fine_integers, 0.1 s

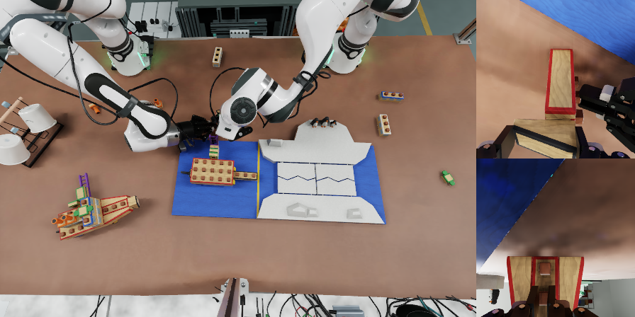R 360 -88 48, -41 80 -44, -88 -47 -2, 13. L 343 -37 112, -46 -20 -86, 44 -90 -2, 63. Camera 826 30 936, -33 -2 -94, 0 100 -2
35982,-8844,4805,-19558,11589,12017,1292,34321,-3734,11196,28639,6677,-7846,6322

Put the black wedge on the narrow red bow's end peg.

35997,-8945,4314,-19644,11568,11939,0,34429,-3820,11378,28640,6677,-7848,7342
